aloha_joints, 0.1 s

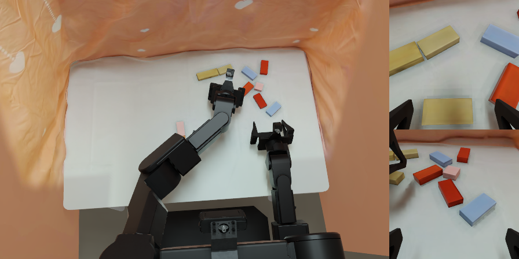R joints 5 6 0 -106 -5 -1 32, 437 -228 55, 93 0 -37, 0 -100 1, 99. L joints 45 7 -59 58 36 37 -44, 589 -95 49, 68 -19 -71, -25 -97 1, 79. Camera 79 51 1198, 30 -1 -95, -7 -100 -1
[0.793, 0.125, -1.033, 1.006, 0.620, 0.649, -0.776, 0.79, 0.091, 0.098, -0.003, -1.844, -0.084, -0.018, 0.563, 0.99]

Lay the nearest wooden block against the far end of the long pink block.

[0.795, 0.119, -1.043, 1.004, 0.617, 0.651, -0.785, 0.81, 0.094, 0.099, -0.004, -1.840, -0.085, -0.017, 0.556, 0.99]
